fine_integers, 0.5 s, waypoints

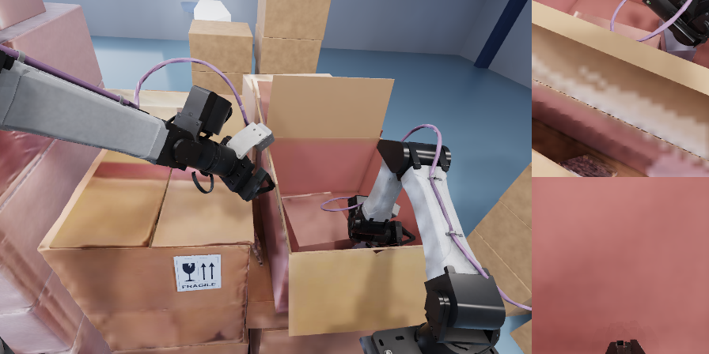R 325 -538 -119, -11 -98 -16, -50 -8 86, 0. L 339 -54 144, 34 -72 -60, -91 -42 0, 90. Camera -117 33 520, 75 -18 -64, -16 -98 8
32461,-53838,-11935,16570,-5289,2876,0,33914,-5384,14394,20652,-13199,10318,8960

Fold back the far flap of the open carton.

32127,-54015,-11381,16207,-5331,2821,0,34051,-9219,15810,20569,-12834,10427,8960
